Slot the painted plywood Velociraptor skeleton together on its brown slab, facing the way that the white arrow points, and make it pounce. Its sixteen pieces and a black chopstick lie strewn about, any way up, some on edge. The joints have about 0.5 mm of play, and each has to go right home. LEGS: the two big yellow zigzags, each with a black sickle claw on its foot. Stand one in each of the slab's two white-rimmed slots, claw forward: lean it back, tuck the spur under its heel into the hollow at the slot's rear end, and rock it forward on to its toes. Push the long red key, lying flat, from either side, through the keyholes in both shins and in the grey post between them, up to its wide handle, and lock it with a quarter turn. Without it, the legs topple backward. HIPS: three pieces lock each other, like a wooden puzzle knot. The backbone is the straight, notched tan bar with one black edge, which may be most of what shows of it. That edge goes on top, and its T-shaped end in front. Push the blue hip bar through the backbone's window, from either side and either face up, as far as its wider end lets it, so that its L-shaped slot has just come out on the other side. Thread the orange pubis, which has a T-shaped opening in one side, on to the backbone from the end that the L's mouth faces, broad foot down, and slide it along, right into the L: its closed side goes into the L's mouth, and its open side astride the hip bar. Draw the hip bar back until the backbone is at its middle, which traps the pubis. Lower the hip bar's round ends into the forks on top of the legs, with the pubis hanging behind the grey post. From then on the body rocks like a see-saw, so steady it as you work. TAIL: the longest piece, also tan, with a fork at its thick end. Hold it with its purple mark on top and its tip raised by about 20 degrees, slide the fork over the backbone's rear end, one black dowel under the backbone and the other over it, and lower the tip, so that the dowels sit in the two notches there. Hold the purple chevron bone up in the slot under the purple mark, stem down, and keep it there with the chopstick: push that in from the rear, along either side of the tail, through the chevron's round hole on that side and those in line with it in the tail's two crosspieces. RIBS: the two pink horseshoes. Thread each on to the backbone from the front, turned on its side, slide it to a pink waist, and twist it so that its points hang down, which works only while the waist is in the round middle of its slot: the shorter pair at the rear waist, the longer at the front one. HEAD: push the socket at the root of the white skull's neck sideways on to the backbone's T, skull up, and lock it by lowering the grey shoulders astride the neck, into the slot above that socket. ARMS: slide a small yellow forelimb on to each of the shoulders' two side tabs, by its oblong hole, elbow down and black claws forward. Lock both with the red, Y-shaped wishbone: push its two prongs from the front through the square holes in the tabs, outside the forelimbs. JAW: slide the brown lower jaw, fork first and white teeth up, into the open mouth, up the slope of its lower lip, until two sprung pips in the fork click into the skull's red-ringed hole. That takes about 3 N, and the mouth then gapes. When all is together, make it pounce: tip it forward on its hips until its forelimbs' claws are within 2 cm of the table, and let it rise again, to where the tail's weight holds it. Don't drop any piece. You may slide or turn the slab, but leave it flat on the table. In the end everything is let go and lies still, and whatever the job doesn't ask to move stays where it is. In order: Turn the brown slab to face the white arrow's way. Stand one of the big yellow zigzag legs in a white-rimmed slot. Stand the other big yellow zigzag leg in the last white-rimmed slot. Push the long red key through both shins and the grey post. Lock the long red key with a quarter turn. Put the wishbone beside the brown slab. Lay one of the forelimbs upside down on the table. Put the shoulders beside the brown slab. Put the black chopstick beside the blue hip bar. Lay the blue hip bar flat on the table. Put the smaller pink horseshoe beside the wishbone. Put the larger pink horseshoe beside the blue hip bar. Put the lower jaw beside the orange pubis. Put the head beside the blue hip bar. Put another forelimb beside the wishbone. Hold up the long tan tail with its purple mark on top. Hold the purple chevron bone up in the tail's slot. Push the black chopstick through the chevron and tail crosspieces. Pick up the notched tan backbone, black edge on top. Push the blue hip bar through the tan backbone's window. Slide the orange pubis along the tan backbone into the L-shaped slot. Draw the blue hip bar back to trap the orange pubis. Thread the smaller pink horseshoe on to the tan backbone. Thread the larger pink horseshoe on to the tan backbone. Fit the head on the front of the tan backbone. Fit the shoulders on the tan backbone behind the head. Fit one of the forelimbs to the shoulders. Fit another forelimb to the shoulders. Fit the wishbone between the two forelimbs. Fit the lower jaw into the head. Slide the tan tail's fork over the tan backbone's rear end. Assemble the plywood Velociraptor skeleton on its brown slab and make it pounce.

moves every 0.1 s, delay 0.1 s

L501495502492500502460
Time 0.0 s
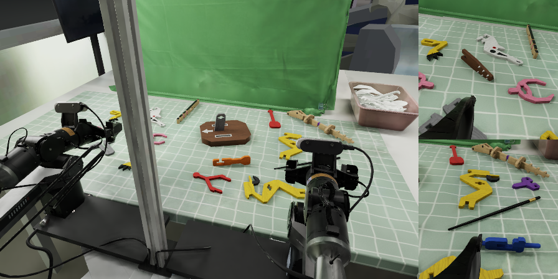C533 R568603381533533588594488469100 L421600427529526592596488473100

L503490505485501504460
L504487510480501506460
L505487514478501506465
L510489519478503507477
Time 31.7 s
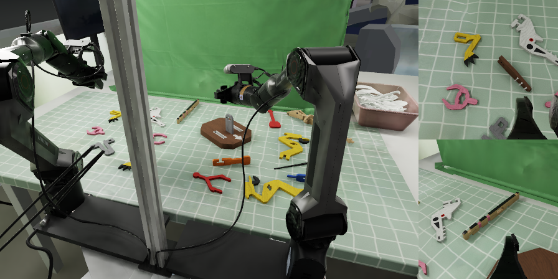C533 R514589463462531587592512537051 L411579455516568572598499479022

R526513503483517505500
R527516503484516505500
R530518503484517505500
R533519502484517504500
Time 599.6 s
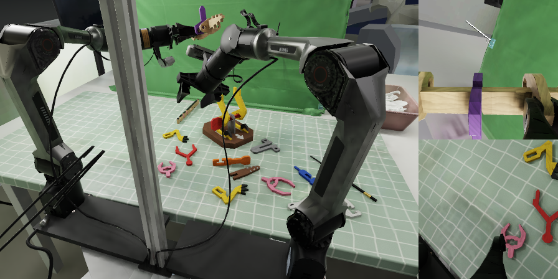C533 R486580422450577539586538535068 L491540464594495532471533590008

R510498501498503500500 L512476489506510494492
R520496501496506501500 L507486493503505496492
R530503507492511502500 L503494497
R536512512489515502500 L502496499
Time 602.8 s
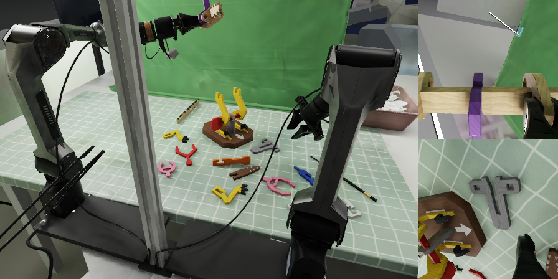C533 R565609426465586537518545413031 L495533461597487522482529594008

R529515483491522514500
R528515482492522514500
R527514481493522515500
R526514481493522515500
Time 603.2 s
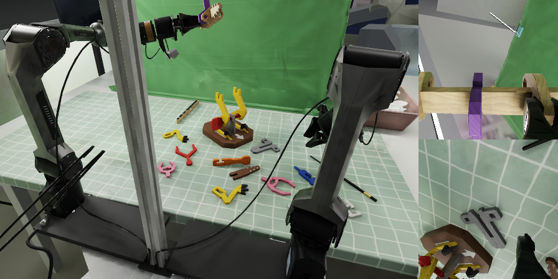C533 R576613421465585540491539408031 L495533461597487522482529594008

R525513480494521515500
R524513480494522515500
R523512479495522516500
R522512479495522516500
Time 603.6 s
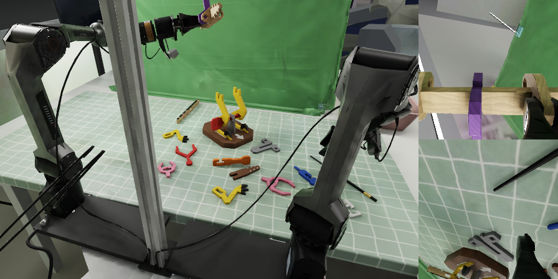C533 R585617415465583544465532412031 L495533461597487522482529594008

R521511478496522516500
R520511478496522516500
R519510477497522517500
R518509477498521517500
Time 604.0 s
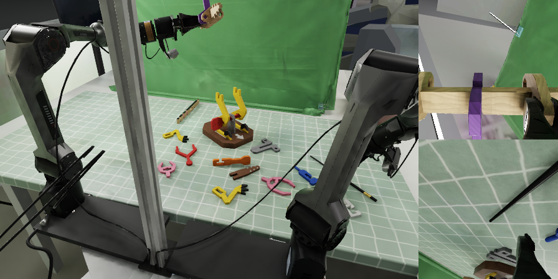C533 R594619408466580549441522423031 L495533461597487522482529594008

R510507485499515513500
R507506487499513512500
R506505487499513511500
R508505486500513512500
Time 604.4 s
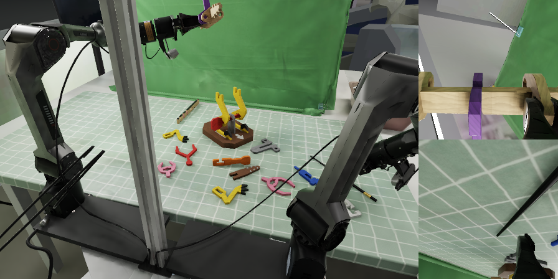C533 R599621402467577554426514434031 L495533461597487522482529594008

R504504490500510510500
R502504492500508509500
R500504493500507509500
R501504493501507509500
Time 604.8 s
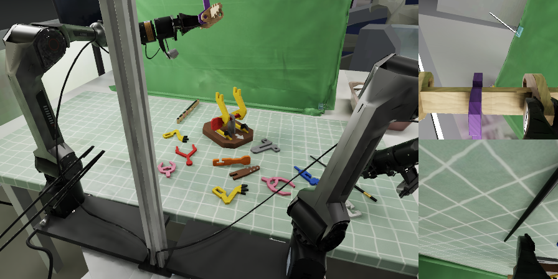C533 R602622399468576557419509443031 L495533461597487522482529594008

R501503493501507509500
R501503494501507508500
R501503494501507508500
R500503495501506508500
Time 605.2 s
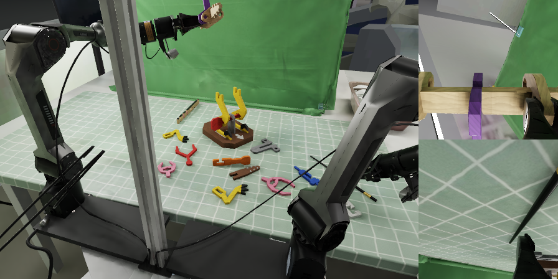C533 R604622397469574559414506449031 L495533461597487522482529594008

R498502497501504507500
R496502499501503506500
R495502500501502505500
R495501500501501505500
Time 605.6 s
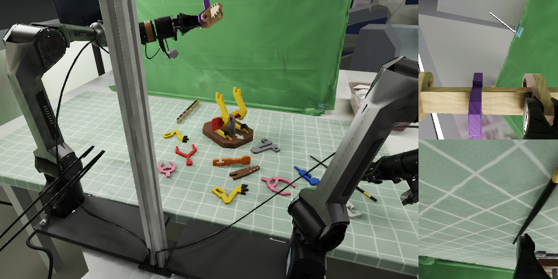C533 R604623396470574561412504452031 L495533461597487522482529594008

R496501500501501505500
R497501500500501504500
R498501500
hold
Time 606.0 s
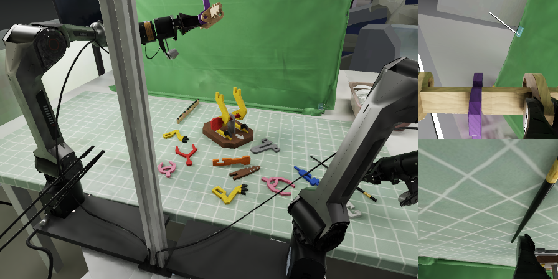C533 R603623395468572561412501453031 L495533461597487522482529594008

hold
hold
R497507506
R495513511
R495514510
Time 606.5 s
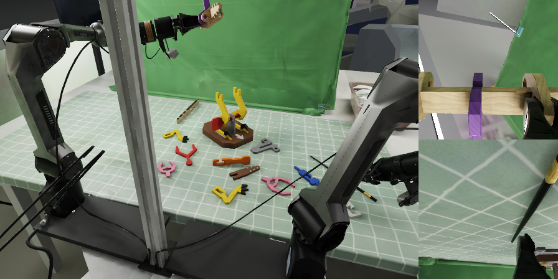C533 R603624396467572562411499454031 L495533461597487522482529594008

R496514510
R497513510
R498513509501500498500
R498511508
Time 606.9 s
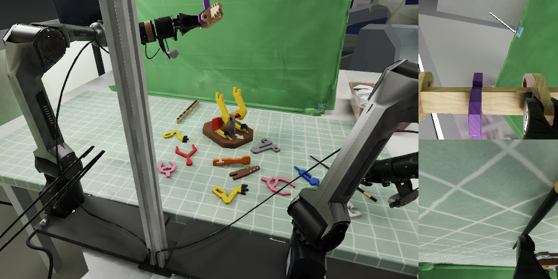C533 R601628399467571562411498454031 L495533461597487522482529594008

R499509506
R499508505
R499509504
R499510504
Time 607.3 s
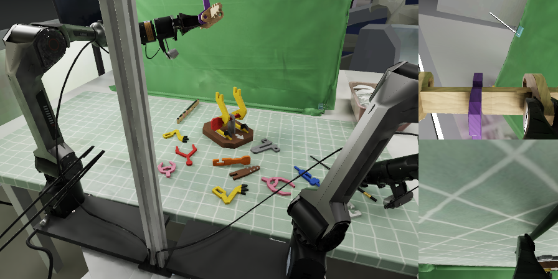C533 R600630401467570563411499455031 L495533461597487522482529594008

R499510504
R500507502
R501505501
R501503501
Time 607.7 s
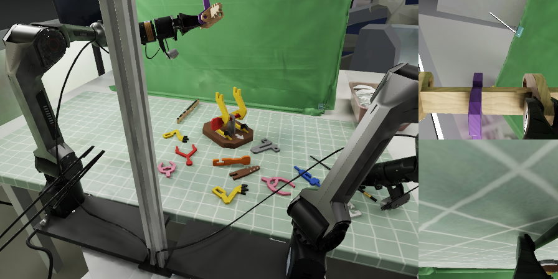C533 R600632402467570563411499455031 L495533461597487522482529594008

R500503501
R500503501
R501503500
R501503500
R501502500
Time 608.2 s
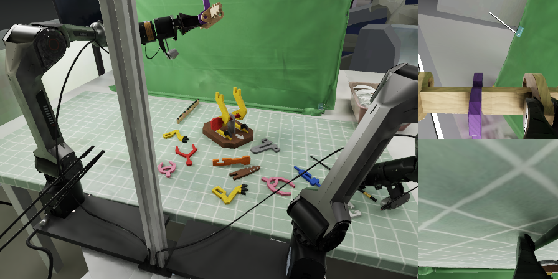C533 R600632402467570563411500454031 L495533461597487522482529594008

R501502500
R501502499
R501502499
R500501499499500499469
R500501499499500499469
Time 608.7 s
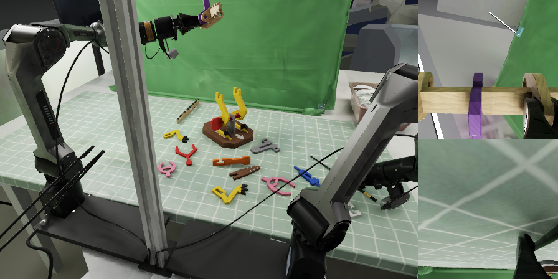C533 R600632402468570563411500454024 L495533461597487522482529594008

R499501499499499500484
R498502498
R498501498
R498501498
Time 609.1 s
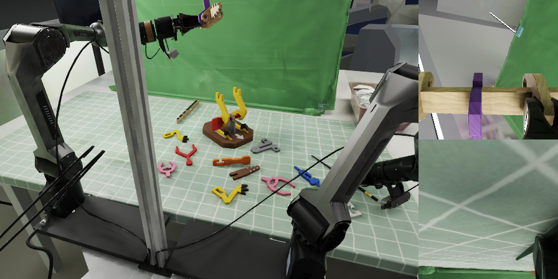C533 R601632403469571563411501455005 L495533461597487522482529594008

R498501498
R498501498
R498501498
R498501498
R498501498
R498501498
R498501498
R498501498
R499488499
R500474499499500500496
R499471499498496494496
R499470501498491489496
R498472503497487484496
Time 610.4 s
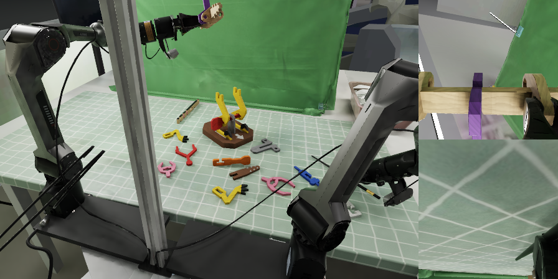C533 R600629401469575559412501453005 L495533461597487522482529594008

R500475503497486482496
R502476503497487480496
R505475503497488479496
R506473503497488478496
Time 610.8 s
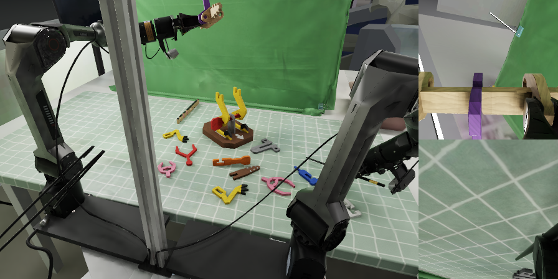C533 R599624401475583550423514438005 L495533461597487522482529594008

R507472504498488478497
R508469505499489477497
R509468505500489477496
R510465506500489476496
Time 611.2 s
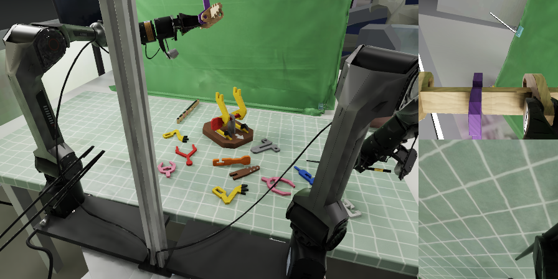C533 R599618401488590543437527427005 L495533461597487522482529594008

R510463507501490476496
R510460508502490476496
R510459508503491476496
R510458509503491475497
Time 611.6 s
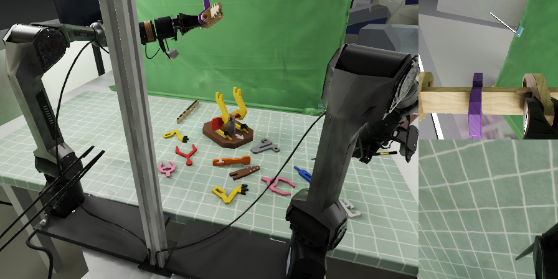C533 R602610402505591541456539419005 L495533461597487522482529594008

R510457509503491475496
R509456509504491475497
R509455509505491475497
R509454510505491475497
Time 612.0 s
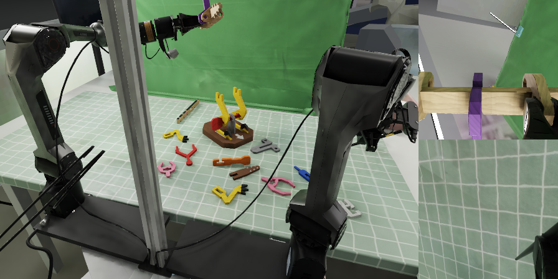C533 R604600404523587544477549416005 L495533461597487522482529594008

R508454510506492475497
R506454511506492476497
R504453512507491476497
R501453512507491476497
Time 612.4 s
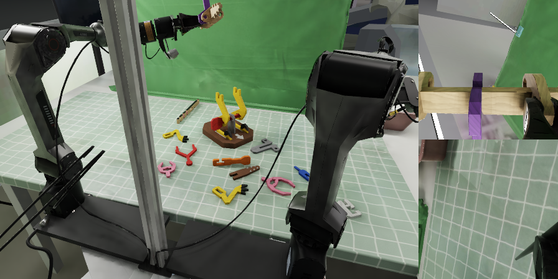C533 R606589408540577550500555416005 L495533461597487522482529594008

R499452511508490476497
R496452511508490477497
R494452512508489477497
R491452512508489478497
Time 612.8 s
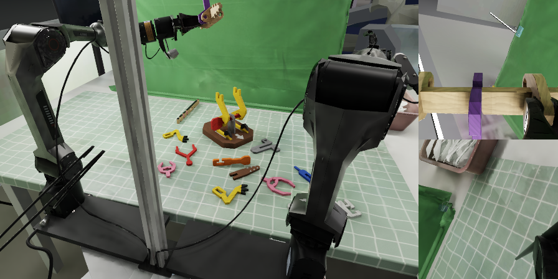C533 R606576412551562560524557421005 L495533461597487522482529594008

R488452512509489478497
R484452512509488478497
R481453512510487479497
R477454511509486479497
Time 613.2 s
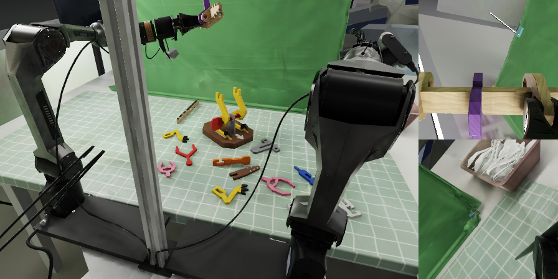C533 R602564418554545571548553430005 L495533461597487522482529594008

R474455510509485480497
R471457509509485481497
R469458508509484481497
R466459506509484481497
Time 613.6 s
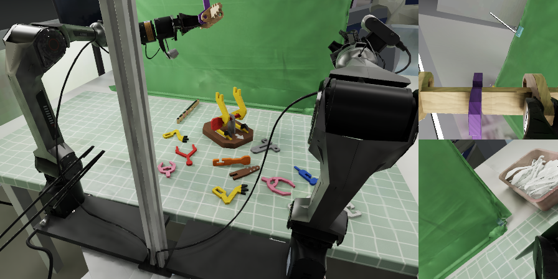C533 R594553423548528583569546445005 L495533461597487522482529594008

R465459504509484480497
R464459501509485480497
R464459499510486480497
R463460496511487480497
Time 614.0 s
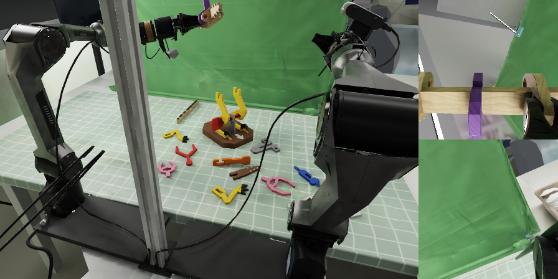C533 R583543426535513593586534463005 L495533461597487522482529594008

R462460494512487479497
R461460491513488479497
R462460489514489481497
R462460486514489482497
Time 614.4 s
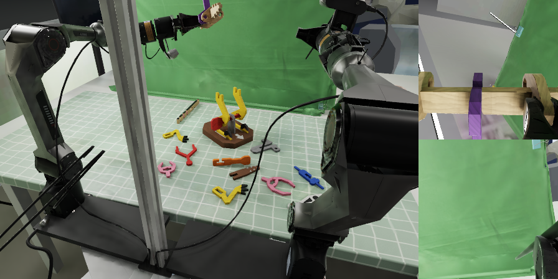C533 R570533426519498598597515481005 L495533461597487522482529594008

R462461484515489482497
R461464482514488483497
R461466480514488483497
R471473483511491487497
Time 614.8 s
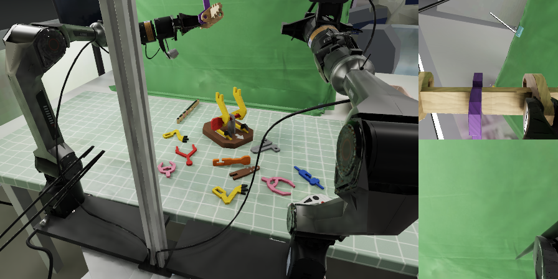C533 R557523423503483599600498496005 L495533461597487522482529594008

R471476481510491488497
R468478479510490488497
R473481481509492490497
R471481479509490490497
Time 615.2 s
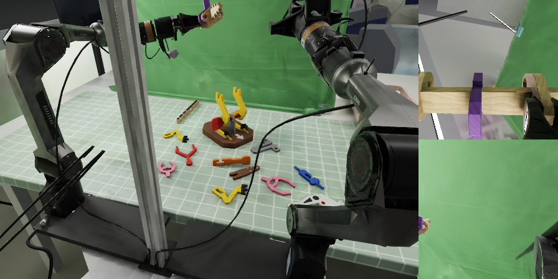C533 R546518419488475596598483507005 L495533461597487522482529594008

R469482477510489489497
R473484479509491490497
R471486476509490490497
R470487474509489489497
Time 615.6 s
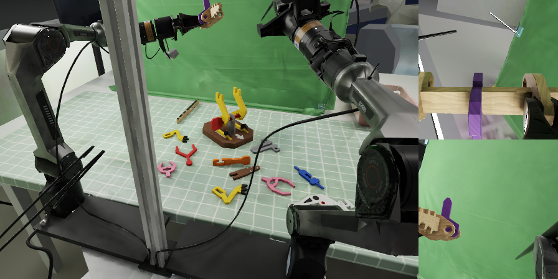C533 R536515415473470592594470518005 L495533461597487522482529594008

R475488476508491490497
R473490474508490489497
R473492473508490490497
R476492474508491491497
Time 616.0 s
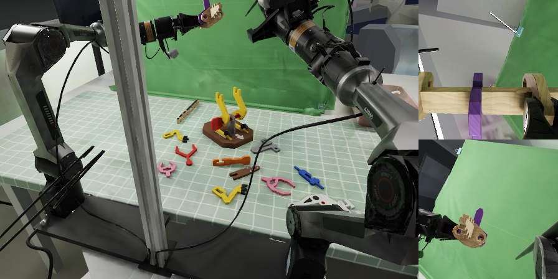C533 R525514409458469585586456526005 L495533461597487522482529594008

R479493477507492492497
R483494480506493493497
R485495482506494494497
R488495484505495496497
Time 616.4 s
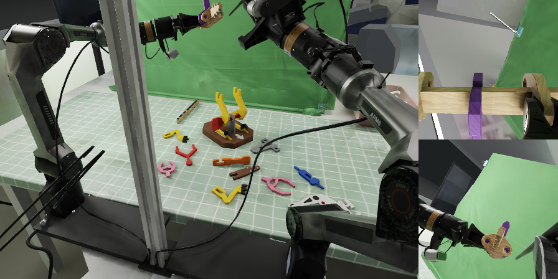C533 R517514403446470578577446532005 L495533461597487522482529594008

R494494488504497498497
R499494495503500499497
R501494500503501500497
R502494503503502501497
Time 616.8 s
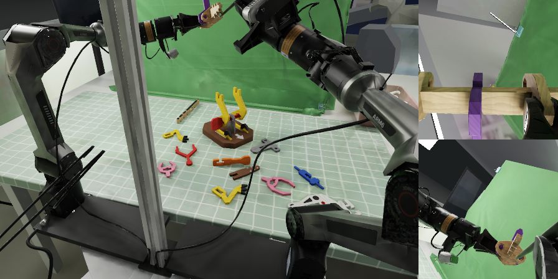C533 R514515400441470575573442535005 L495533461597487522482529594008

R503493504503502502497
R503495508501501503497
R504496509500502503497
R503496506
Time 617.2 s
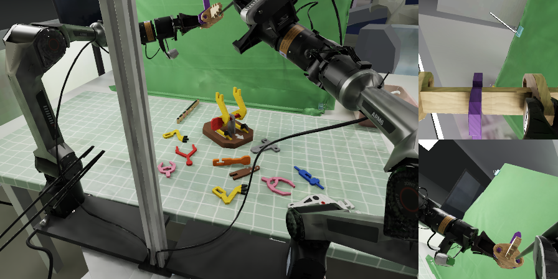C533 R513514401441469574573440533005 L495533461597487522482529594008

R504494503501502502497
R505494502
R505495502
R505494502
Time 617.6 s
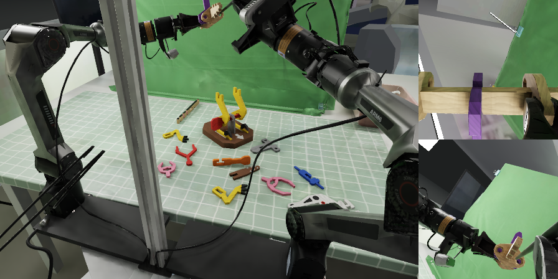C533 R513515402441468574573440533005 L495533461597487522482529594008

R505495502
R505495502
R504495501
R502496500
R502497500
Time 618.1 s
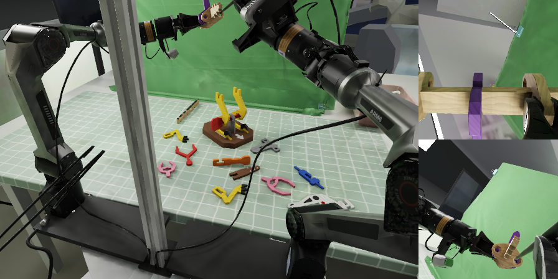C533 R513514402442468575574442533005 L495533461597487522482529594008

R501498500
hold
hold
hold
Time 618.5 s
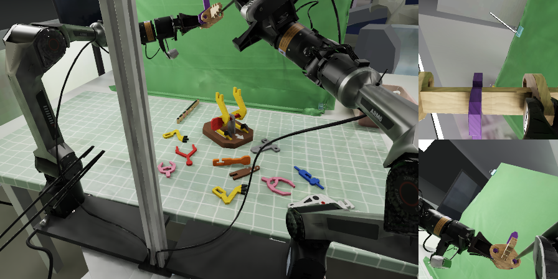C533 R514513403442468575575442532005 L495533461597487522482529594008

hold
R500501502
R500503505
R500504506
R499504506501499499497
R498505506
R497504504
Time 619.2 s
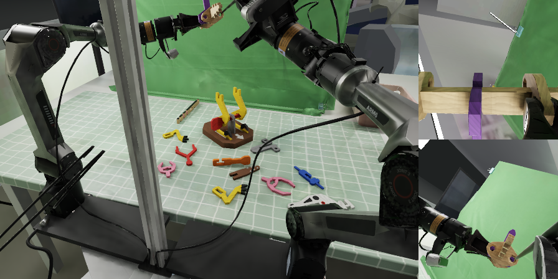C533 R514514405443467575575441531005 L495533461597487522482529594008

R497504505
R496505506
R496504504
R496504504
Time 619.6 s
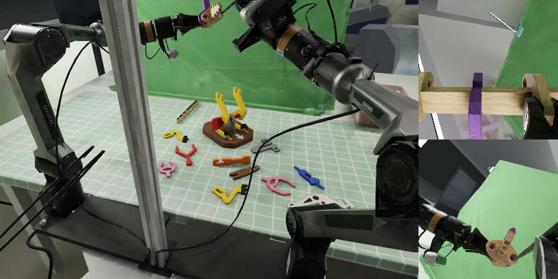C533 R514515407443467575575441531005 L495533461597487522482529594008

R496504505
R496504505
R495505507
R495505508 L502499498
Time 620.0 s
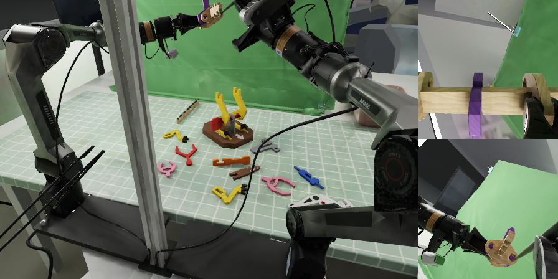C533 R514515408443467575575441530005 L495533462596487524481529594008

R495505507 L502499497
R495505507 L503499495
R495505508 L503498494
R500500500500500500497 L503498493502503500492
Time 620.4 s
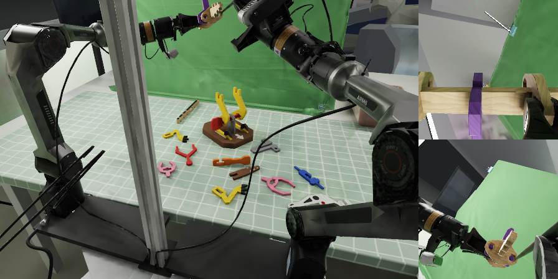C533 R514515410443466575575441530005 L494533463596487525480531593008

R500500500 L503498493502503500492
L503498493502503500492
L503498493502503500492
R499502500 L503499494
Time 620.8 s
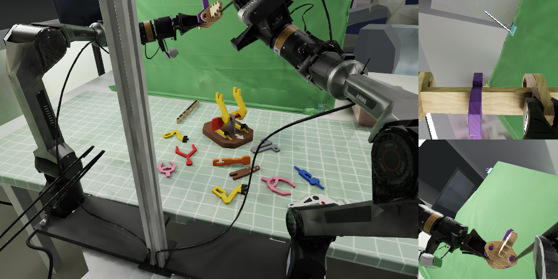C533 R514515410443466575575441530005 L494533463596487525480531593008

R499502500 L502499494
R499502500 L502499494
R499502500 L502499494
R499503498498498499497 L502499494
R500504495497496498497 L502499494
R500505494496496498497 L502500495
R499506495497497498497 L502500496
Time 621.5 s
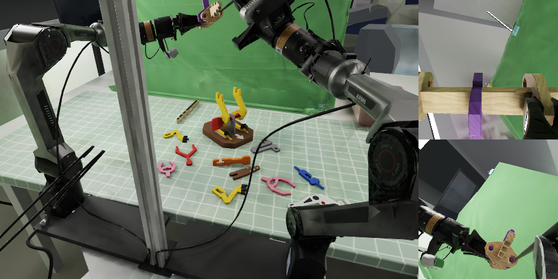C533 R514514409442467574574441532005 L495533462596486524481530594008

R498506498497498499497
R498506500
R497506500
R497506500
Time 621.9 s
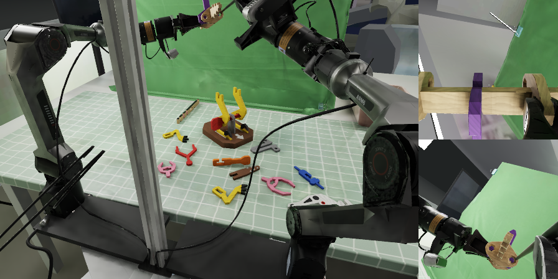C533 R515514408441468574573441533005 L495533462597486522482529594008

R497506500
R498506501
R498505501
R499505501
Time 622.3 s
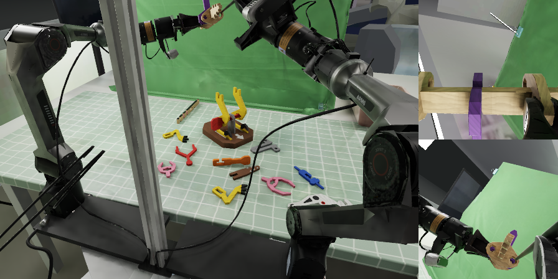C533 R514514408440468574573440533005 L495533461597487522482529594008

R499504501
R499504501
R500506501500501500497
R500507501501502500497
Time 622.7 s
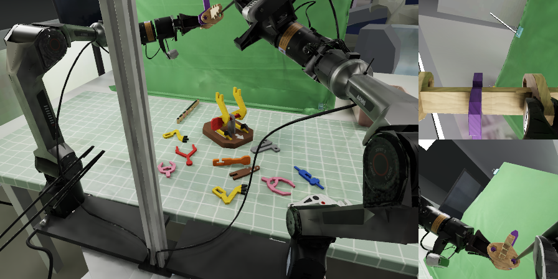C533 R514514408440468573573441534005 L495533461597487522482528594008

R501509501
R503503501502502500497 L495500507499497500492
R501501500 L492501513498495501492
R499502499 L493501513498495500492
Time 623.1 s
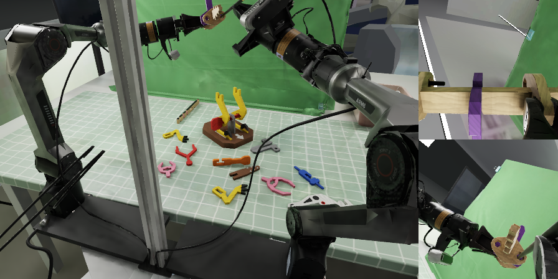C533 R513517408440469574573440534005 L497533458598486517487527595008

R498501500 L493500512498495500492
R499499500 L494500511498495500492
R501498502 L496500509498496500492
R502496503 L497500507498497500492
